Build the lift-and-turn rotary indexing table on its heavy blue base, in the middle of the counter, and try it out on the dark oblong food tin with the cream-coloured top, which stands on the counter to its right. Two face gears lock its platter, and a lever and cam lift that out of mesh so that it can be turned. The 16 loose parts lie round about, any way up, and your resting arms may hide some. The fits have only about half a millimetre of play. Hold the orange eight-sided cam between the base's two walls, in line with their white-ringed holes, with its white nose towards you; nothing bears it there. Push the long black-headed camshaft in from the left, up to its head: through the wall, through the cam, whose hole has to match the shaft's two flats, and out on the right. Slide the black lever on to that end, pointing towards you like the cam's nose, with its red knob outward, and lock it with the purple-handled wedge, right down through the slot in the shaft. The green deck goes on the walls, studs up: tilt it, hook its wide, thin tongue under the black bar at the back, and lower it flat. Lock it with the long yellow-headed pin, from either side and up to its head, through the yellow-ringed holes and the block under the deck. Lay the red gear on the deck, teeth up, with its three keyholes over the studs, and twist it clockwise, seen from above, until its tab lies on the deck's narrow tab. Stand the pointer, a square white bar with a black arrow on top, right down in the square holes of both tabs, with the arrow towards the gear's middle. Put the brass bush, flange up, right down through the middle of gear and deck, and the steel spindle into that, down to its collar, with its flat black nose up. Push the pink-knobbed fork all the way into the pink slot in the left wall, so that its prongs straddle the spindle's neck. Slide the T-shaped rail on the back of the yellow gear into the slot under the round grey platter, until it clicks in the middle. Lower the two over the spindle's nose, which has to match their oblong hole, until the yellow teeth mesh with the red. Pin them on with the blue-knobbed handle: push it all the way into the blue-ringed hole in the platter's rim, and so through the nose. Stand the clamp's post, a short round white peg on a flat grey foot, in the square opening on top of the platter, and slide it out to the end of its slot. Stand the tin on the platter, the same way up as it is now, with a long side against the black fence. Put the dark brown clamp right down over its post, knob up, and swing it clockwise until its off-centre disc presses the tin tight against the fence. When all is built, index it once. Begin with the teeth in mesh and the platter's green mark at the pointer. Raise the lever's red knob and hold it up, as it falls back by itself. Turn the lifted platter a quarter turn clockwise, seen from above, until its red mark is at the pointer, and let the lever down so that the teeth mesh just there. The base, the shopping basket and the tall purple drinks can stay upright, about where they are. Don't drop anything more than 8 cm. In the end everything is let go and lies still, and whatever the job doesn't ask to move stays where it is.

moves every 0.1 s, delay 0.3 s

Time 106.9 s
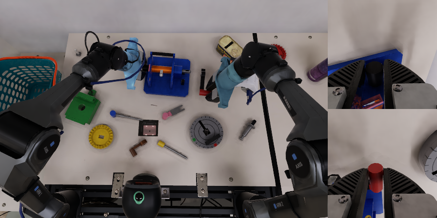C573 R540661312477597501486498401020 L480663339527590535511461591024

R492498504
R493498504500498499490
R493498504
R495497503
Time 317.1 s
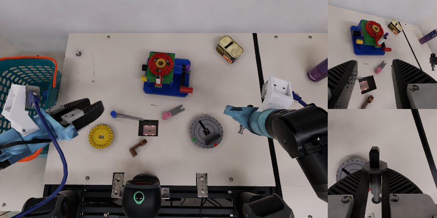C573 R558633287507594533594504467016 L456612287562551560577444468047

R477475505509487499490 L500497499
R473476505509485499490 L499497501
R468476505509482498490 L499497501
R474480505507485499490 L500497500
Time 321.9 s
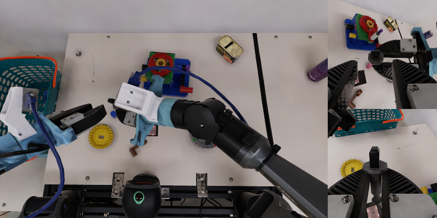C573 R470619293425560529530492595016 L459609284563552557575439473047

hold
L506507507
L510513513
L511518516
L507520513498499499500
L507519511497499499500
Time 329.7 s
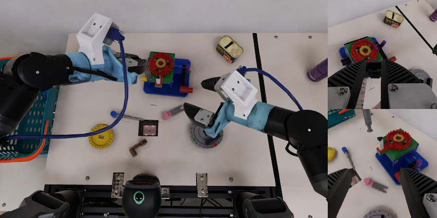C573 R521619301433555551564507576068 L482612319559567545576475440018

R528500505501511507500 L518509523508511509490
R527500505502510507500 L517509522508510508490
R516498503502507505500 L512505514506507506490
R513497502502505504500 L508504509505505504490
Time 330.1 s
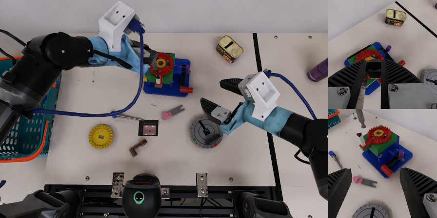C573 R532621303438552559573511567068 L487615327556570544571487431018

R511498502501505504500 L506502506505504503490
R512498502502505504500 L506502506504503502490
R510498501501504504500 L506501507504503501490
R507498501501503503500 L505499507505502501490
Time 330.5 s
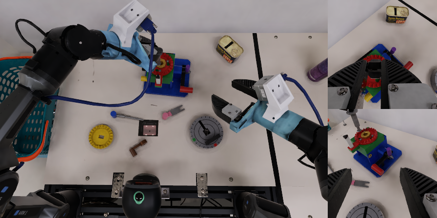C573 R541622305443548567580515558068 L491620333555572542565495424018

R506498500501502503500 L504498507505502501490
R505499500501502503500 L505497507504501500490
R505499501501502503500 L505498506504501500490
R504499501501502503500 L505498506504501500490
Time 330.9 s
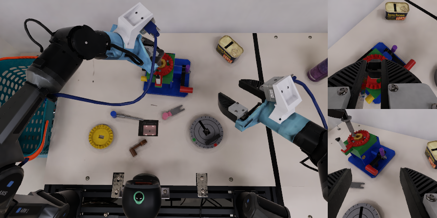C573 R546622305445545570583517553068 L492622334554573542563498422018

L504495505504501500490
L503494504503501499490
R497499499 L503494503503501499490
R497499499 L503493503503501499490
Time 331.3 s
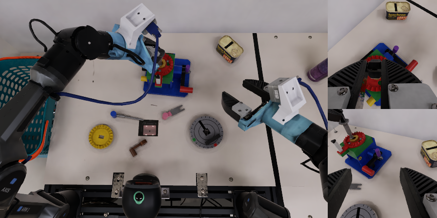C573 R548622306447544573584517551068 L493624335554573542562499422018

R498499499 L503493503503500499490
L503493503
L503495502
L502496501
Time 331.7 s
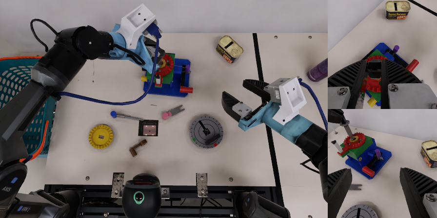C573 R548622306447543573584518551068 L493624335554573542562500421018

hold
hold
hold
hold
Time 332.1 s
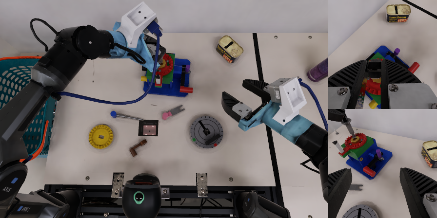C573 R548622306446543573584519551068 L493622336554572544562501421018

L499501497
L498502494
L499503496
L500505498
L500504499
L499507499
L499507498
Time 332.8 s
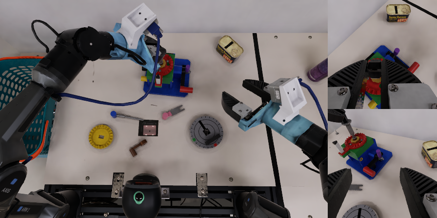C573 R548622306446543573584519551068 L494623335554572544562501421018

L499507498
L499505498
L499505498
L499505498
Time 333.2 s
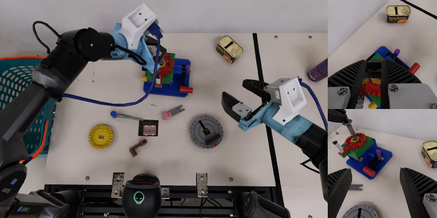C573 R548622306446543573584519551068 L494623336555571544562502421018

L499505498
L499505498
L499503499
hold
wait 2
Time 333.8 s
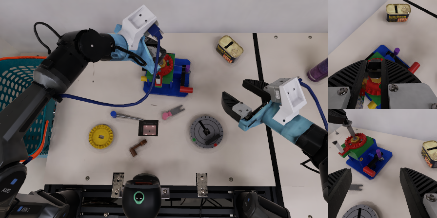C573 R548622306446543573584519551068 L494624335554571544562501421018

L498503500500499501490
L497506501
L497506501499499501490
L497506501499499502490
L498508502
L499508501
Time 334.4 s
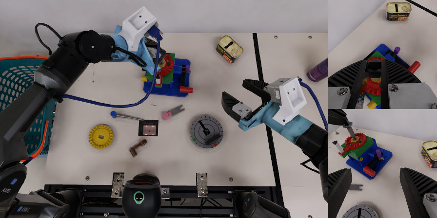C573 R548622306446543573584519551068 L494625335554572544562501422018

L501508500500501501490
L501508500
L500507500
L500507500
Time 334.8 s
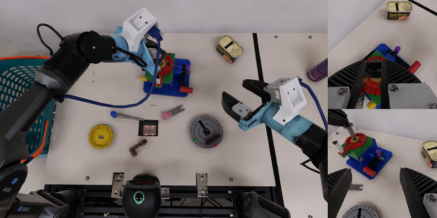C573 R548622306446543573584519551068 L494626335554572544563501422018

L500507501
L500509501
L500510501
L500510501
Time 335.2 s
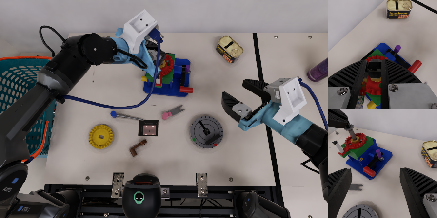C573 R548622306446543573584519551068 L494628335554572544562502421018

L500510501
L500511501
L499510501
L499510501
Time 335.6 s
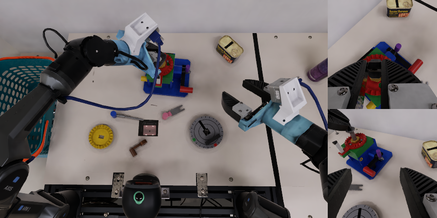C573 R548622306446543573584519551068 L494630335554572544562502421018

L499511501
L499510501
L499511501
L499511501
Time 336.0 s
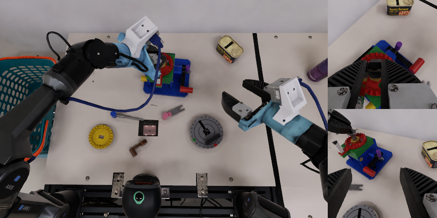C573 R548622306446543573584519551068 L494633335554572544562502421018

L499510501
L499510501
L499511501
L499511501
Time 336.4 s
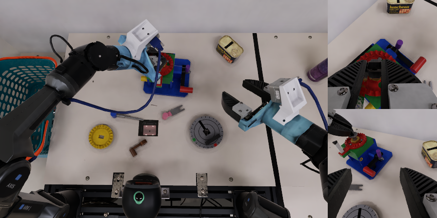C573 R548622306446543573584519551068 L494635335554572544562502421018

L500512501
L500511501
L499511501
L500511500
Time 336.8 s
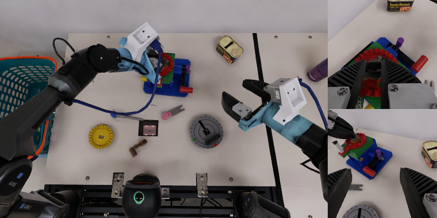C573 R548622306446543573584519551068 L494638335554572544562502421018

L500500500
L500500500500500500490
hold
hold
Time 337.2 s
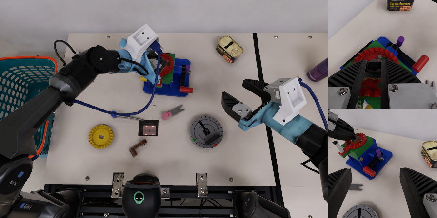C573 R548622306446543573584519551068 L494639335555571544562501421018

L500501500500500500514
L500501500500500500508
L500501500500500500506
L500502499
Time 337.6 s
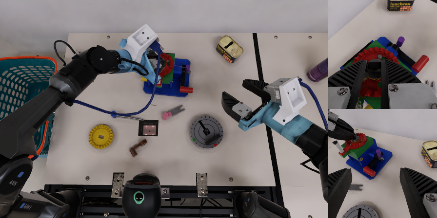C573 R548622306446543573584519551068 L494639335554571544562501421018

L500502498
L500502498
L500502498
L500502498
L500502498
L500502499
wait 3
R513495496501507497500 L493491491
R527489492502514494500 L487482482499501501500
R524491493502513495500 L487482484
R526491493501514495500 L497478480500501501506
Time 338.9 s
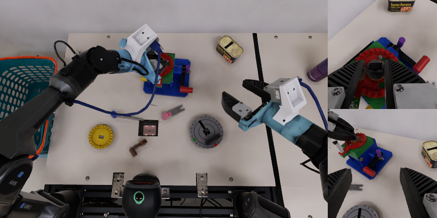C573 R548622305447543573584518551068 L494639335554571544562502422026

R528491492502515494500 L505477476501501500506
R528491493502515494500 L508479475
R527491493502515495500 L516482471500502500505
R527491493502515496500 L520486469499502501500
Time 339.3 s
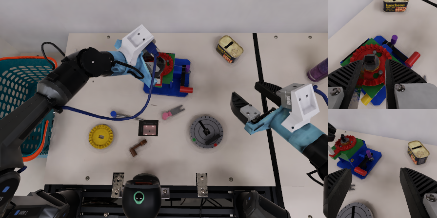C573 R555618303458543580591513540068 L492633330555571543561501421029

R528490492502516496500 L523488467498502501500
R529490492502516495500 L524492465498502501500
R529489492502517495500 L523495465497502502500
R529489492502517496500 L523496464497502502500
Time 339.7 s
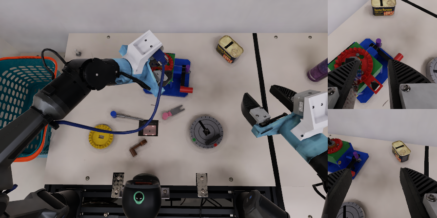C573 R563615300472542586596508527068 L498628321556571542559501419035

R524491495502513497500 L515497474
R525489495502513497500 L516496475499501501505
R526487494502514496500 L518496473499501501505
R530485492503516495500 L522497467499502501500
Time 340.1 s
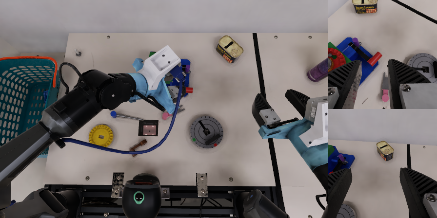C573 R570612297487542590599505513068 L507627309556574537556498417035

R525485494503513496500 L516496475
R526484493503514496500 L516496475500501501500
R528483492503515496500 L518497474
R532482491503517497500 L522496468500501501500
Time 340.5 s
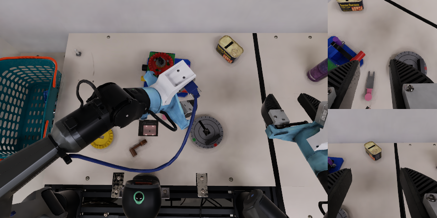C573 R576611294499542591600503500068 L514627299556576534554497416040

R527484493503513497500 L517496477
R527482493503514497500 L517501479500501501500
R530481491503515497500 L519507479500501502500
R533479489503517497500 L523513475500501503500
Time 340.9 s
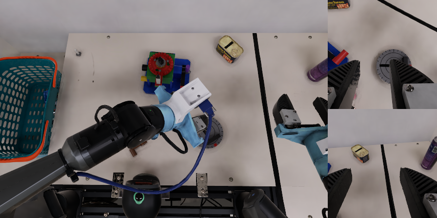C573 R583608292511540591599501487068 L520628288556577532553497415040

R536478488503518497500 L520523478499501506500
R536477488504518497500 L517530483499500507500
R535477488504518497500 L514533487499500508500
R527481490503514497500 L510524493499499506500
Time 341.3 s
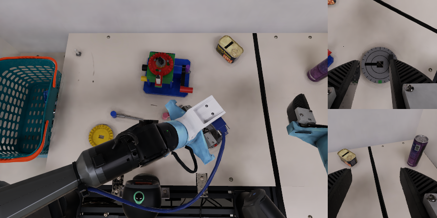C573 R591605289524540589597501474068 L526631279554579529551496414040

R518485493503509497500 L507521496500500505500
R511488496502505497500 L506517499500500504500
R508490498502503497500 L506517499501500504500
R506490499502502497500 L505515500501500503500
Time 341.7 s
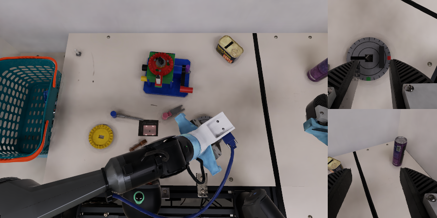C573 R599601285536539585592501460068 L530641274547584526551498414040

R505491500502502497500 L505512500501500502500
R504491500502502498500 L505509501501500502500
R504492500502502498500 L505507501
R504494499 L505506502501500501500
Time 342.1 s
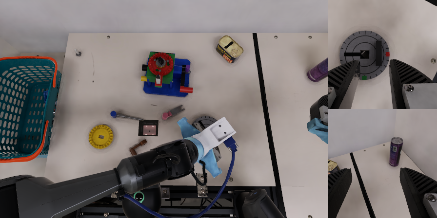C573 R600600285539538584591501458068 L530648272543587525551500414040

R502497500 L505505502
L505506502501500501500
L505504502
L505501503
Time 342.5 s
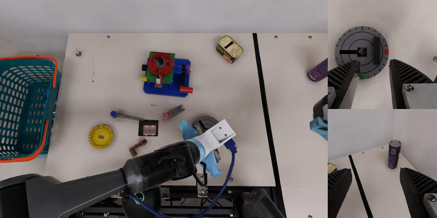C573 R601599285540536584590500457068 L531651271541588524551500414040

L505498504
L505496504
L504496504
L504497504
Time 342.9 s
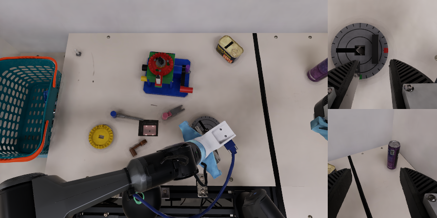C573 R602598285541536584590500456068 L531653271540589524551500414040

L503498503
L502498502
L502499501
hold
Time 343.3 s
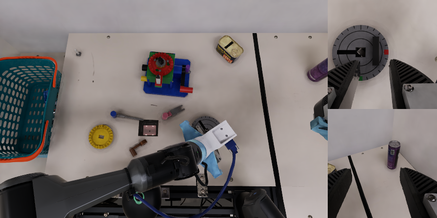C573 R601598285541536584590500456068 L531653271540588524551501414040

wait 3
L506506505501500499500
L510512510501499498500
L511515512
L507511510
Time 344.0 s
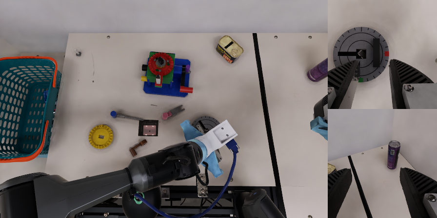C573 R601598285541536584590500456068 L532653272540588525551501414040

L505509509
L504508508
L504508507
L503508507
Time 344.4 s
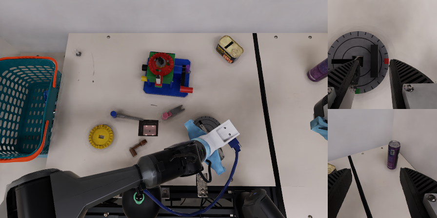C573 R601598285541536584590500456068 L535657273541587526551501414040

L503507507
L502505506
L500504503
L497503500500500501500
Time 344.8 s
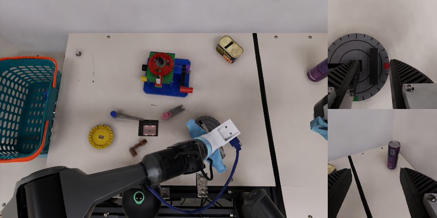C573 R601598285541536584590500456068 L537660275541587526551501414040

L496502501
L496503501
L496503501
L496502501
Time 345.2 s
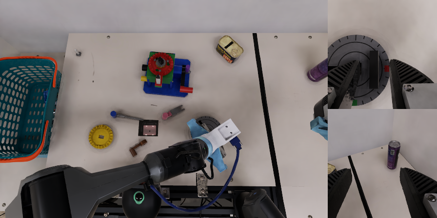C573 R601598285541536584590500456068 L538661275542587526551501414040

L496503501
L496503501
L496502501
L496502501
L497502501
L497501500
L498501500
hold
L499499500500500500460
L500499500500500500460
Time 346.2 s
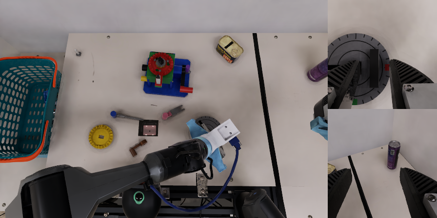C573 R601598285541536584590500456068 L537661275541587526551501414040

L500499500500500500474
L500499500500500500489
L500499500500500500489
L500499500500500500489
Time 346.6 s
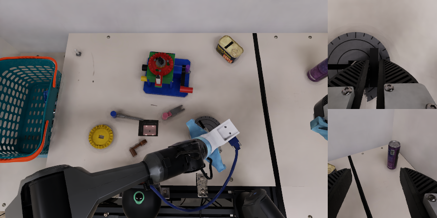C573 R601598285541536584590500456068 L537662275541588526551501414012

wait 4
L506493505
L511487509
L523485516
L531485520501500497490
L535485520502500495490
L527486514502500495490
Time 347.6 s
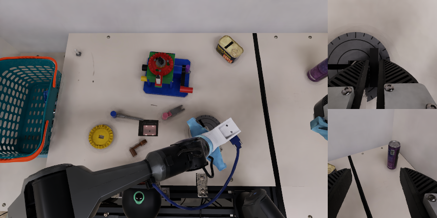C573 R601598285541536584590500456068 L537662276539589526551503414012

L523487512502500496490
L521487511501500496490
L522487510501501495490
L521487509501501495490
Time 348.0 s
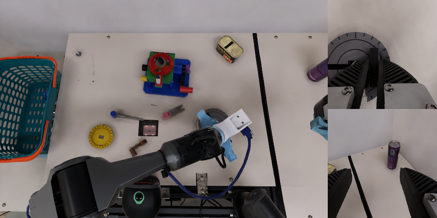C573 R601598285541536584590500456068 L544661282537589526551504414012

L519486508502501495490
L517486508502500495490
L517486508502500495490
L517486508501500495490
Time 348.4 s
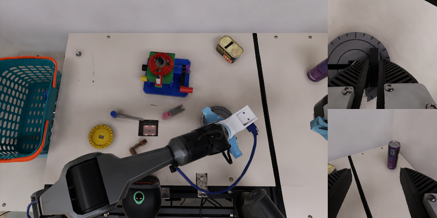C573 R601598285541536584590500456068 L548661284537589526551504414012

L516486508501500495490
L513486506501500495490
L511486504502500495490
L510486502502500495490
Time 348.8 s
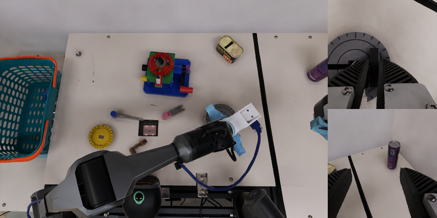C573 R601598285541536584590500456068 L551661286537589526551504414012

L510486502502500495490
L510486502501500495490
L510486502502500495490
L509488502501500495490
L506491501501500496490
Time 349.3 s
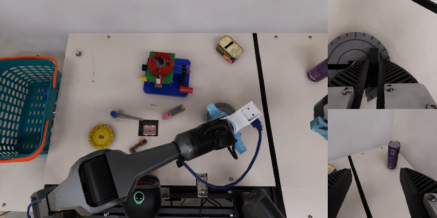C573 R601598285541536584590500456068 L551661287537589526551504414012

L505492501501501497490
L504493501
L503495500
L502496500
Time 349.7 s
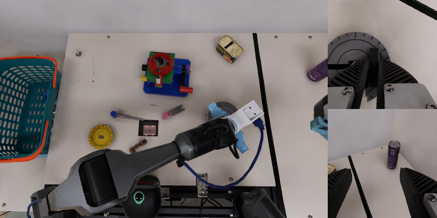C573 R601598285541536584590500456068 L553660287539588527551503414012

L501497500
L500497500
L500498500
hold
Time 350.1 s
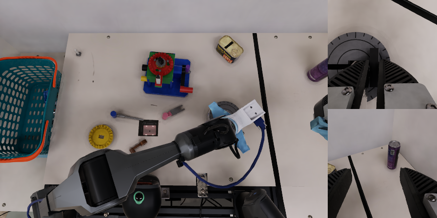C573 R601598285541536584590500456068 L554659288540588527551503414012

hold
hold
hold
L499503501
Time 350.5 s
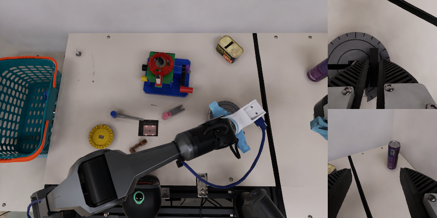C573 R601598285541536584590500456068 L554658288541587527551503414012

L499506502500499500490
L498509503
L497510502500498501490
L496512502
L496514502
L496515502
L496516502
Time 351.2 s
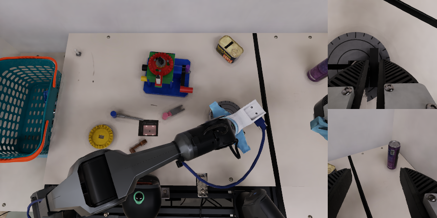C573 R601598285541536584590500456068 L554659288542587527551502414012

L496513501
L496510500
L496510500
L496510500
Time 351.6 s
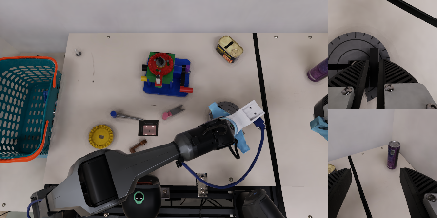C573 R601598285541536584590500456068 L554660288542586527552502414012

L496510500
L496510500
L497510500
L497510500
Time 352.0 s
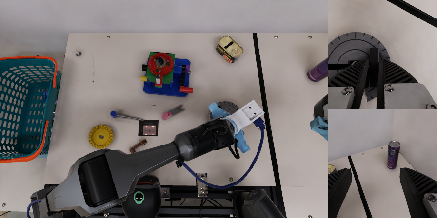C573 R601598285541536584590500456068 L554660288542586527552501415012

L497509499
L497509499
L498506498
L499504498
L500502499
